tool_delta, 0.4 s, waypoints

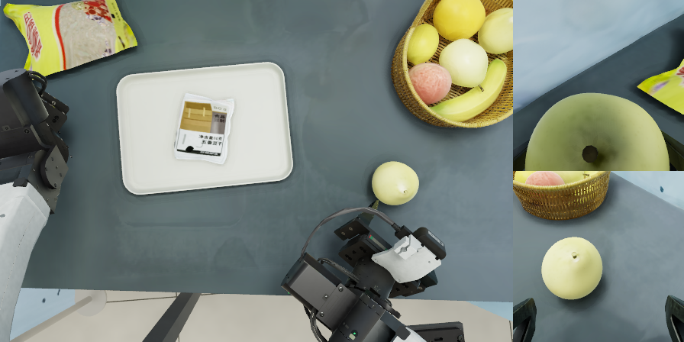R 229 609 -35, 56 51 65, 76 0 -65, 97. L -373 617 139, -61 69 40, 56 1 83, 78. Camera 703, 2 100 9, 100 -2 0

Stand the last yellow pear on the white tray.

R495467554501501500501 L467546444482501517494
